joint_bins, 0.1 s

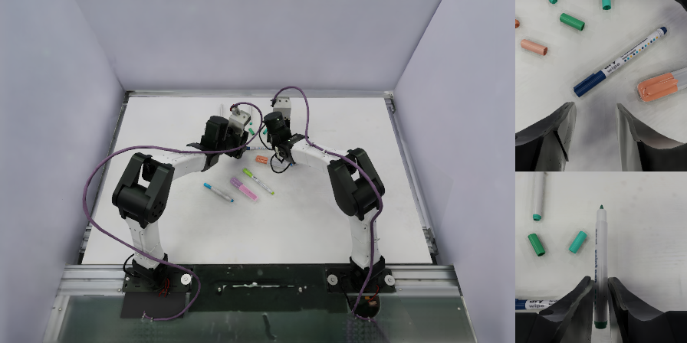R joints 33 120 83 3 28 17, 504 -60 91, 87 1 -49, 1 -100 -1, 11. L joints -25 110 65 10 9 4, 450 71 77, 68 -48 -56, -56 -83 2, 40. Camera -164 13 954, 50 -1 -87, 0 -100 1

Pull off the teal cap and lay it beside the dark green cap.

127 135 138 125 127 127 0 128 128 127 129 128 128 111
